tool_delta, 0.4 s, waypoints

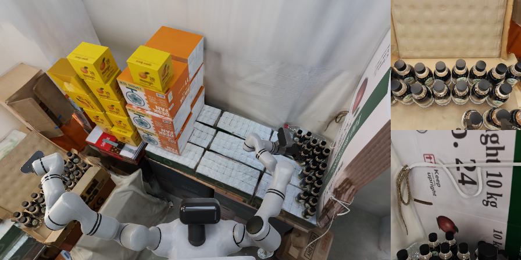R 530 1106 552, 92 40 3, 3 -1 -100, 35. L -646 1043 406, -34 92 21, 47 -2 88, 46. Camera 1303, -2 84 54, 100 2 0

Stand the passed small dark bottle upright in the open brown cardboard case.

R507499497500501501465 L501501496499500500501
